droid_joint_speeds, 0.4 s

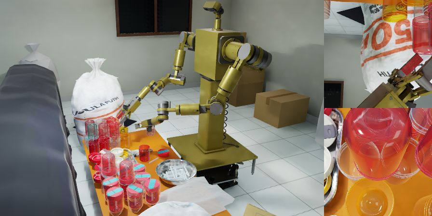R joints -77 96 -141 77 -32 -64 -120, 632 -189 216, 71 0 -71, 0 -100 0, 83. L joints -112 -100 119 -60 -61 55 -104, 504 -34 221, 10 -87 -49, 99 11 0, 83. Camera 989 1675 997, -32 -88 -34, -94 34 0

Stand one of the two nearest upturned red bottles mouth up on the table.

[0.12, -0.03, -0.06, -0.26, 0.06, 0.16, 0.16, 0.00, 0.00, 0.00, 0.00, 0.00, 0.00, 0.00, 0.00, 0.00]
